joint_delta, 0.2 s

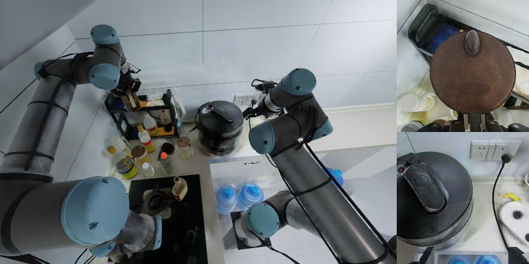R joints -71 -54 -113 -77 82 -163, 377 -357 397, 45 0 -89, 0 -100 0, 87. L joints -88 -88 -80 -86 97 -202, 542 224 446, 27 13 -95, 43 -90 0, 19. Camera -108 -59 911, 64 -4 -77, -9 -100 -3

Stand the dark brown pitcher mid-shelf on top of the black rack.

L513391636477492528481
